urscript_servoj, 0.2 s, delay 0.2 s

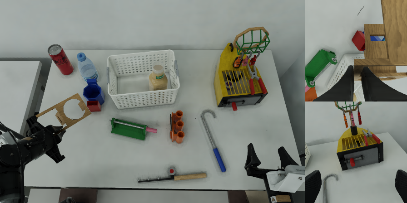R joints 0 0 0 -3 16 13, 181 -297 174, 98 -2 -20, -5 -98 -17, 88. L joints 28 53 -38 -31 53 -81, 228 318 188, 60 -13 -79, 71 54 45, 8. Camera 3 14 854, 44 3 -90, 2 -100 -3
servoj([-0.0025, -0.0004, 0.0039, -0.0484, 0.2729, 0.2210]) # right
rq_move(0) # right
servoj([0.4858, 0.9167, -0.6591, -0.5449, 0.9310, -1.4141]) # left
rq_move(232) # left

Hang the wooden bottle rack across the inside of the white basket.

servoj([0.3426, 0.8149, -0.6588, -0.3977, 0.8520, -1.2948]) # left
rq_move(255) # left
